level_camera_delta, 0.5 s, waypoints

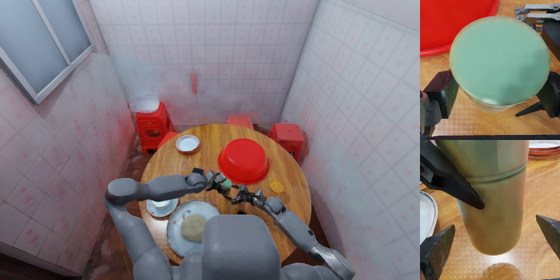R 112 1101 600, -80 34 49, 52 0 85, 88. L 105 1053 607, 62 70 35, 50 0 -87, 65. Camera 1192, 0 72 69, 100 0 0

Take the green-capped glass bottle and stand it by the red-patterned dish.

R645502452498538499501 L316517570500499500459
